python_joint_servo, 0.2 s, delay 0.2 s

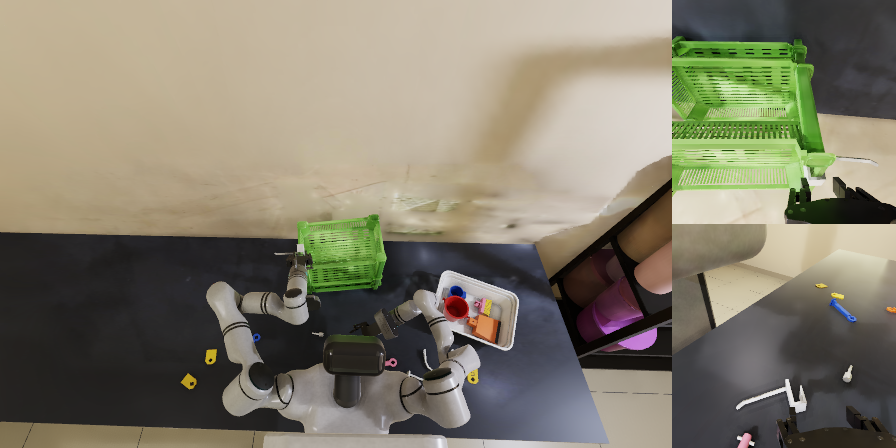R joints 27 107 -99 -71 -100 -91 75, 231 -45 79, -25 69 -68, 88 45 14, 64. L joints -64 -80 118 124 147 110 -87, 453 167 324, 79 9 -61, -12 99 -2, 34. Camera -126 14 1422, 54 2 -84, 3 -100 -1
right.servo_j([0.478, 1.868, -1.727, -1.239, -1.746, -1.586, 1.314])
right.gripper.move(0.064)
left.servo_j([-1.114, -1.388, 2.052, 2.170, 2.558, 1.916, -1.519])
left.gripper.move(0.034)

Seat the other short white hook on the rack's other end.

right.servo_j([0.572, 1.885, -1.880, -1.202, -1.775, -1.549, 1.250])
left.gripper.move(0.035)
